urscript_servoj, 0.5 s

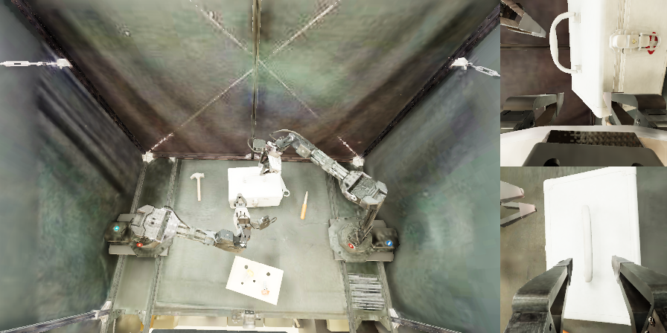R joints -45 17 -13 36 75 -51, 256 -35 234, -26 54 -80, 96 8 -25, 42. L joints -10 22 6 65 88 -31, 131 53 190, 93 3 -38, -38 -1 -93, 55. Camera -175 8 1137, 44 0 -90, 2 -100 1
servoj([-0.7918, 0.2897, -0.2277, 0.6322, 1.3029, -0.8972]) # right
rq_move(60) # right
servoj([-0.1679, 0.3927, 0.1020, 1.1310, 1.5408, -0.5411]) # left
rq_move(0) # left

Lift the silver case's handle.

servoj([-0.7595, 0.3213, -0.1870, 0.6392, 1.2528, -0.9061]) # right
